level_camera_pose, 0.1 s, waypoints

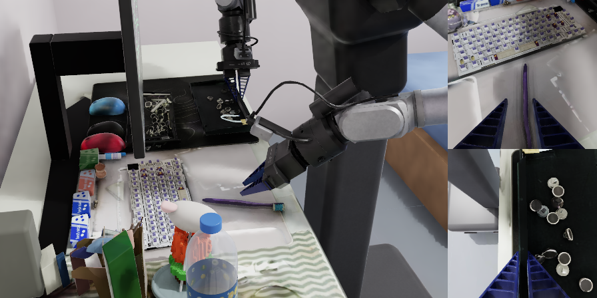R 42 648 1410, 9 86 -50, -98 0 -18, 12. L 43 631 930, -77 62 14, 18 0 98, 36. Camera 688, 0 50 87, 100 0 0
R510662602509586450402500482012 L511658483423562514518500598036

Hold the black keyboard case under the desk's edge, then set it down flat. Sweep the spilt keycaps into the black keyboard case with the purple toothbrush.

R507663603508586451402499482000 L511656482423563513517501599036
